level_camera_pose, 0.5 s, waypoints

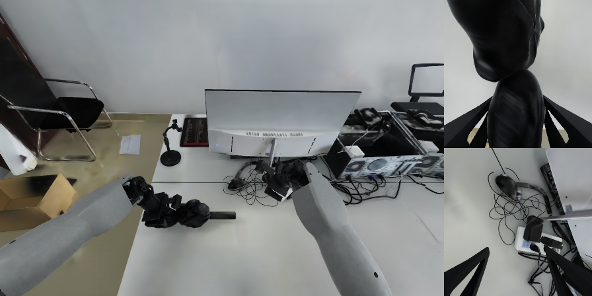R 205 644 466, -15 87 47, 48 -36 80, 89. L -212 724 359, 30 95 0, 3 -1 -100, 69. Base. Camera 811, 0 70 72, 100 -1 0
R551661366485587547548464580089 L447681340530595500503499400069 B500500500

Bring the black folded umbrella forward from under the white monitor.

R541663373487593535521468592089 L441689331530596499503498400028
